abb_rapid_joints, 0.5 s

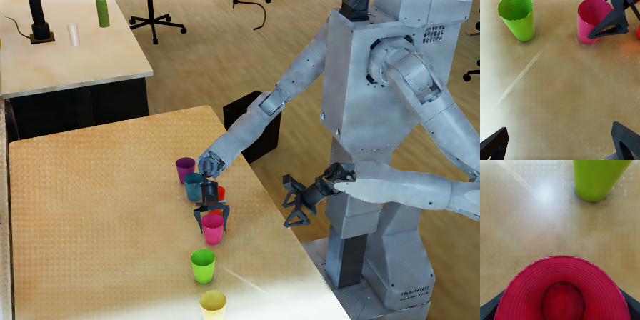R joints -36 -13 53 71 -4 -30 47, 615 149 61, 11 70 -71, 99 -17 -1, 74. L joints -30 44 10 -134 47 54 -5, 415 298 194, 65 -24 -72, -34 -94 1, 89. Torso joints -277. Base. Head 0 55. Camera 951 1522 1306, -25 -79 -56, -95 30 0
T_ROB_R: MoveAbsJ [-36.0,-13.5,53.1,70.6,-4.5,-30.2,46.9], vmax, fine, tool0;
T_ROB_R: g_MoveTo 74.0;
T_ROB_L: MoveAbsJ [-30.4,43.8,9.9,-133.7,46.8,54.3,-5.3], vmax, fine, tool0;
T_ROB_L: g_MoveTo 88.8;
Set_torso [-277.0];
Set_base [0.0,0.0,0.0];
Set_head [0.0,55.4];

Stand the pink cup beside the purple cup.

T_ROB_R: MoveAbsJ [-36.9,-14.5,52.5,74.4,-4.6,-33.8,47.8], vmax, fine, tool0;
T_ROB_R: g_MoveTo 68.7;
